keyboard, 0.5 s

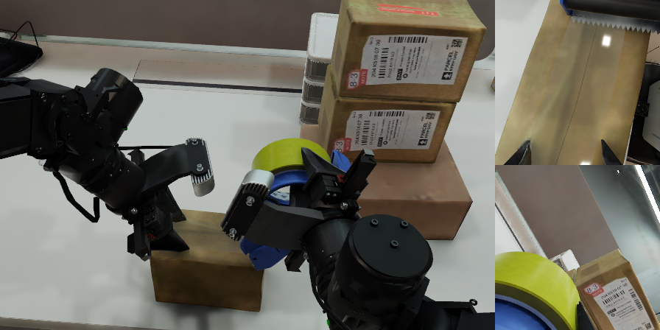R 74 373 398, -18 -4 98, 35 -94 2, 21. L -72 510 413, 55 83 9, 19 -2 -98, 47. Camera 623, 2 69 73, 100 -3 0

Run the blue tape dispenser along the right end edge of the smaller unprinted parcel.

R> a3 s30 x21
